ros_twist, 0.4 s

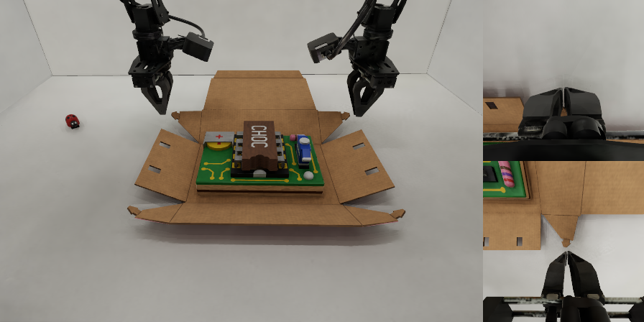R 420 -226 56, 1 -1 -100, 100 -2 1, 0. L 427 171 58, 1 0 -100, 100 -2 1, 0. Camera -110 -3 320, 80 2 -60, 2 -100 -1

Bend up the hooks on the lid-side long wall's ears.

right_twist: {linear: {x: 0.008, y: 0.034, z: -0.030}, angular: {x: -0.01, y: -0.01, z: 0.00}}
right_gripper: {position: 0.000}
left_twist: {linear: {x: 0.001, y: -0.029, z: -0.031}, angular: {x: 0.00, y: 0.00, z: 0.00}}
left_gripper: {position: 0.000}
